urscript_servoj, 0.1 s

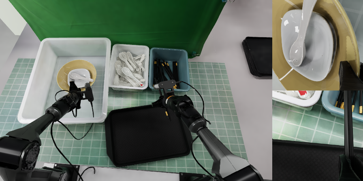R joints 24 90 -66 -4 40 11, 361 -146 144, 44 12 -89, 29 -96 1, 12. L joints -5 96 -49 52 16 22, 405 305 70, 58 17 -80, -77 -21 -61, 5. Camera 63 -19 845, 44 1 -90, 6 -100 2
servoj([0.4124, 1.5759, -1.1528, -0.0718, 0.7060, 0.1942]) # right
rq_move(225) # right
servoj([-0.0918, 1.6797, -0.8633, 0.9116, 0.2876, 0.3829]) # left
rq_move(241) # left

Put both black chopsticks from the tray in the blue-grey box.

servoj([0.3386, 1.6260, -1.2647, -0.0082, 0.7429, 0.0928]) # right
rq_move(255) # right
servoj([-0.0958, 1.6843, -0.8645, 0.9026, 0.3098, 0.3834]) # left
rq_move(255) # left
